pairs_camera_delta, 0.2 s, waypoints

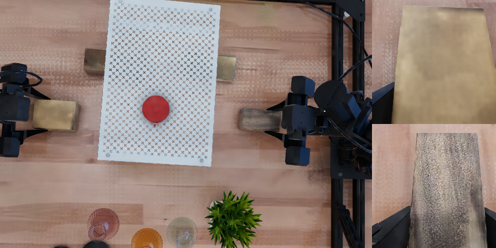R 193 -6 835, -71 -2 70, 10 -99 7, 46. L -310 -21 801, 63 9 77, -6 100 -7, 64. Camera 846, 8 -7 -99

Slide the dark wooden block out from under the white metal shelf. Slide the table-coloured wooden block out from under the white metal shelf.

R: position x=+2 y=+0 z=+0 rotation rx=-0.1 ry=+0.6 rz=+0.0 grip=+25 | L: position x=+0 y=+0 z=+0 rotation rx=+0.2 ry=-0.3 rz=-0.4 grip=+16
